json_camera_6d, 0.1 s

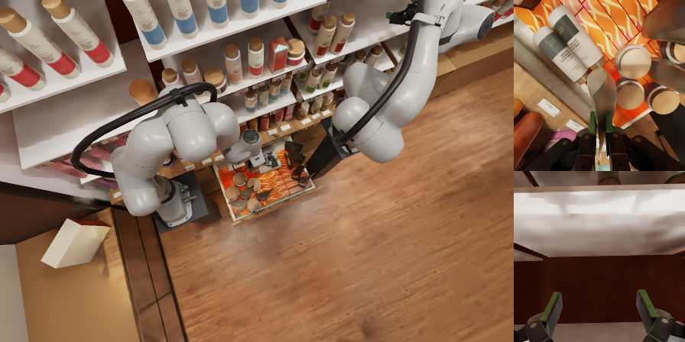R 552 -632 910, -32 -63 71, -92 38 -8, 91. L -23 -58 1280, 0 24 97, -29 93 -23, 13. Camera 1120, -1 -25 -97
{"right": {"position": [0.552, -0.632, 0.910], "rotation": [0.221, 0.679, 0.700, -0.920, 0.383, -0.081], "gripper": 0.091}, "left": {"position": [-0.023, -0.058, 1.280], "rotation": [0.957, 0.281, -0.074, -0.291, 0.929, -0.231], "gripper": 0.013}}

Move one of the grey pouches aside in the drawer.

{"right": {"position": [0.552, -0.632, 0.910], "rotation": [0.221, 0.679, 0.700, -0.920, 0.383, -0.081], "gripper": 0.091}, "left": {"position": [0.012, -0.058, 1.252], "rotation": [0.985, 0.165, -0.055, -0.173, 0.962, -0.211], "gripper": 0.000}}
